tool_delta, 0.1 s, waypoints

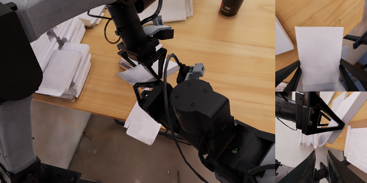R -28 393 207, -61 38 69, 42 90 -13, 31. L -17 443 298, 27 90 -34, 61 -43 -66, 86. Camera 558, -9 88 46, 100 10 0

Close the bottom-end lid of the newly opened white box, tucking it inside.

R499498501501499570499 L500500500499500500497
